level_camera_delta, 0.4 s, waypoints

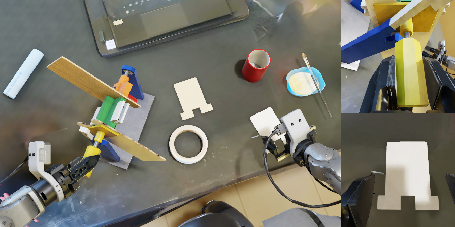R 267 933 249, -32 73 60, 88 0 47, 78. L -160 777 150, 65 41 64, 61 -78 -13, 26. Camera 979, 0 95 30, 100 0 0

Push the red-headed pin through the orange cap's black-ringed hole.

R500500501500500500501 L500501501500500500474
